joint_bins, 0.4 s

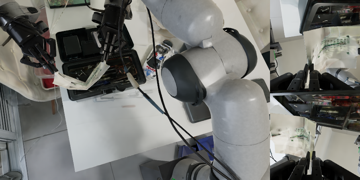R joints 9 54 -5 -62 41 56 14, 501 -81 219, -82 44 -36, -34 -88 -32, 8. L joints 3 60 -15 -54 -29 54 -23, 502 94 219, -86 -40 -32, 30 -90 30, 8. Camera 192 12 861, 25 -24 -94, -30 -94 16

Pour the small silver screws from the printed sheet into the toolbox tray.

128 127 128 127 128 128 129 1 128 128 128 128 128 127 127 1
